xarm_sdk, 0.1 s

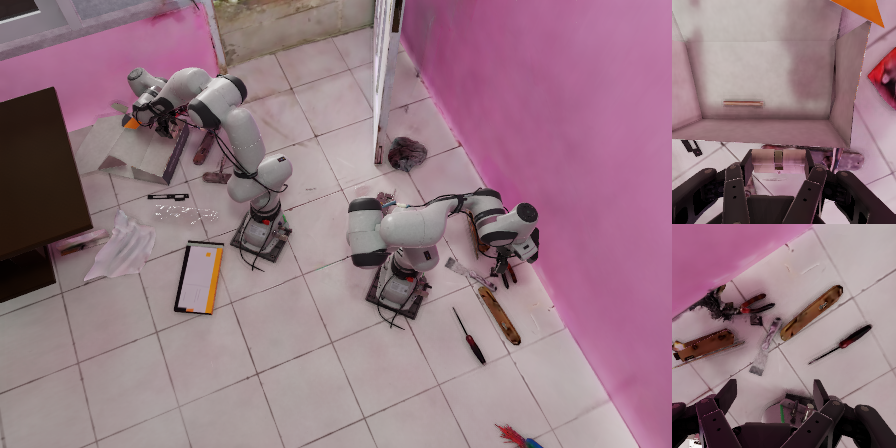R 63 -592 313, -1 0 -100, -98 -21 1, 89. L 170 826 148, 3 -17 -99, 98 19 0, 61. Camera -909 -379 2214, 41 17 -90, 39 -92 1
right.set_servo_cartesian([63.2, -592.4, 313.1, 179.6, 0.0, -77.6])
right.set_gripper_position(850)
left.set_servo_cartesian([170.5, 826.1, 148.0, -180.0, 9.7, 100.8])
left.set_gripper_position(578)

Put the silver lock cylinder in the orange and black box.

right.set_servo_cartesian([63.1, -592.5, 313.0, 179.6, 0.0, -77.6])
left.set_servo_cartesian([179.1, 849.7, 111.1, -179.9, 9.7, 100.5])
left.set_gripper_position(199)
